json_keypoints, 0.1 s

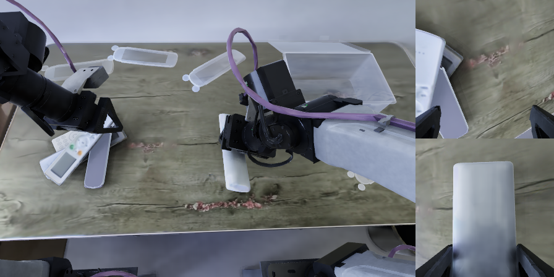R 279 -82 82, 35 32 -88, -8 -93 -36, 51. L 299 193 125, 11 -40 -91, -30 -89 35, 75. Camera 34 0 557, 47 -5 -88, -4 -100 3
{"right": {"points": [237.3, -120.2, 188.4, 281.9, -49.5, 95.4, 276.2, -115.2, 69.6]}, "left": {"points": [285.6, 241.0, 234.2, 285.1, 151.1, 141.7, 313.2, 235.0, 108.4]}}

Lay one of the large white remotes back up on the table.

{"right": {"points": [225.9, -119.6, 169.6, 279.7, -74.1, 68.4, 277.7, -129.8, 58.2]}, "left": {"points": [286.7, 251.5, 225.4, 278.9, 181.7, 117.0, 319.9, 266.4, 101.5]}}
